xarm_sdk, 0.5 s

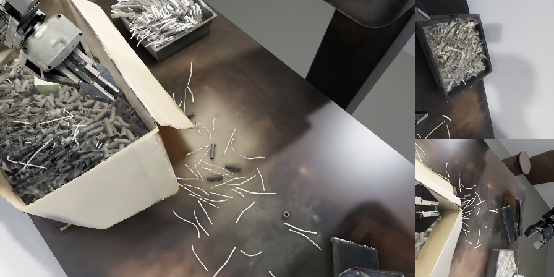R 380 -149 205, -29 70 -65, 92 39 0, 9. L 359 335 142, 79 -22 -58, -28 -96 -2, 107. Camera 458 180 620, -31 -34 -89, -75 67 0
right.set_servo_cartesian([380.4, -149.0, 204.6, 179.6, -49.6, 113.0])
right.set_gripper_position(72)
left.set_servo_cartesian([359.5, 335.5, 142.0, -178.1, -54.6, -17.7])
left.set_gripper_position(850)

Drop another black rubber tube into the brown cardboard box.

right.set_servo_cartesian([393.5, -159.8, 147.7, 179.9, -46.3, 106.6])
right.set_gripper_position(0)
